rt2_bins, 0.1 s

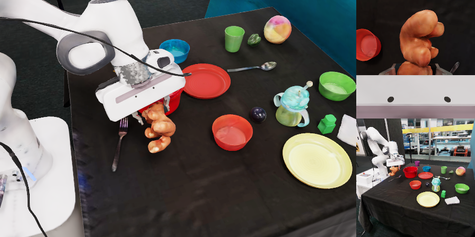R 386 -190 170, 21 -30 -93, -97 -19 -15, 50. Camera 287 -694 704, 21 65 -73, 95 -31 0

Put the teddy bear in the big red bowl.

0 129 134 128 131 130 126 228
